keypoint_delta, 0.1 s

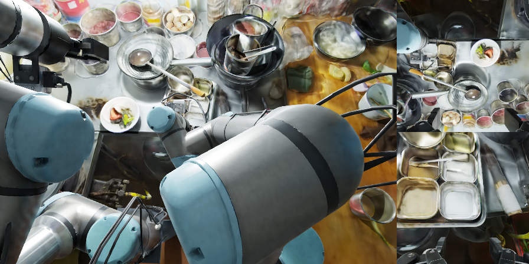R -47 827 339, 20 95 26, 97 -15 -18, 63. L -253 388 334, 1 89 46, -100 -1 5, 87. Camera 988, -1 93 38, 100 1 0

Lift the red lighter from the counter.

R617522518495501489488504501
